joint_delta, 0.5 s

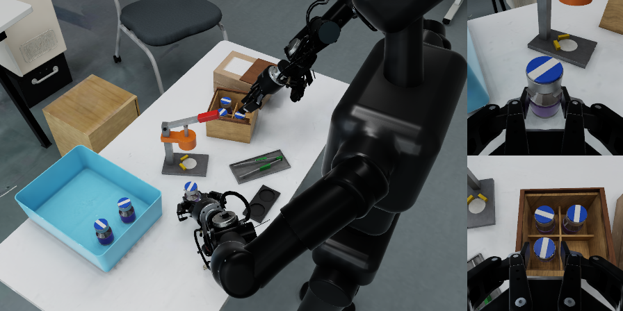R joints 86 -39 -24 98 125 -7 29, 439 -177 118, 53 21 -82, 30 -95 -5, 45. L joints -38 37 -6 -86 -68 -9 -15, 416 158 42, 71 -47 -53, -55 -83 -1, 42. Camera -55 756 1068, 33 -58 -75, -86 -50 1

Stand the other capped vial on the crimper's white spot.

R647513586603571455574480 L440282478574479580354458
